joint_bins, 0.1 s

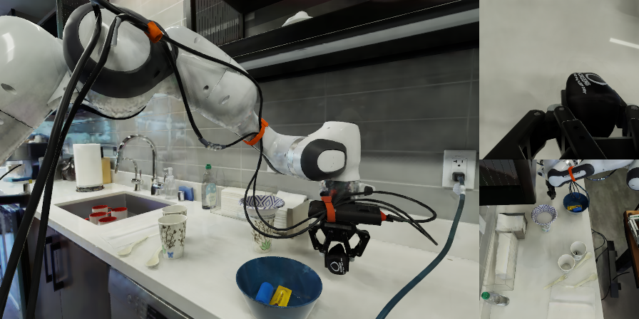R joints -10 38 -13 -85 10 124 -45, 680 -237 47, 3 0 -100, -36 93 0, 44. Camera 113 -433 359, 74 67 -9, 67 -74 -1

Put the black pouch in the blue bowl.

128 128 128 129 128 128 128 9
